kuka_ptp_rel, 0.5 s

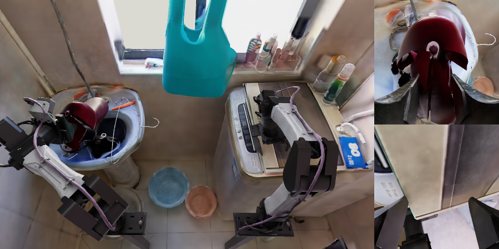R joints 1 93 72 -68 19 -2, 254 -324 902, 2 -33 -94, 4 -94 33, 87. L joints 56 67 58 -32 58 35, 271 434 1028, 93 -13 -35, -14 -99 2, 44. Camera -160 24 1664, 57 -1 -82, 1 -100 1

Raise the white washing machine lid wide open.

R: PTP_REL {A1 -2.00, A2 -4.39, A3 4.37, A4 -3.30, A5 -1.87, A6 -2.42}
R: GRIP(86.6)
L: GRIP(0.0)
